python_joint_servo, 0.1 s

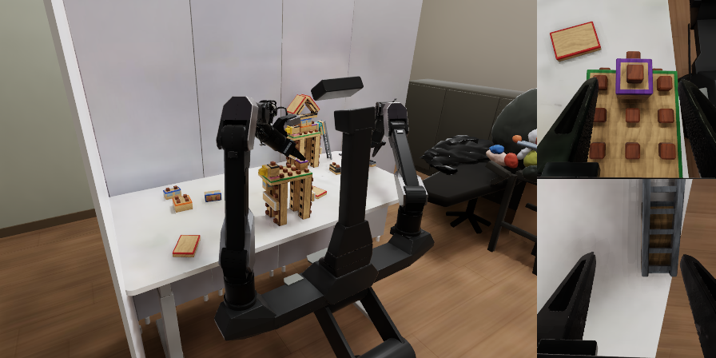R joints -32 143 -135 67 11 -32, 429 -561 60, 27 4 -96, 3 -100 -3, 62. L joints -42 101 -85 35 -36 38, 225 1 229, -5 -79 -62, -100 5 2, 63. Camera -638 602 613, 79 -45 -41, -49 -87 0
right.servo_j([-0.560, 2.504, -2.362, 1.165, 0.195, -0.562])
right.gripper.move(0.062)
left.servo_j([-0.738, 1.761, -1.488, 0.603, -0.626, 0.659])
left.gripper.move(0.063)

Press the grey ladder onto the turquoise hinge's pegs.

right.servo_j([-0.576, 2.538, -2.409, 1.166, 0.198, -0.596])
right.gripper.move(0.064)
left.gripper.move(0.064)
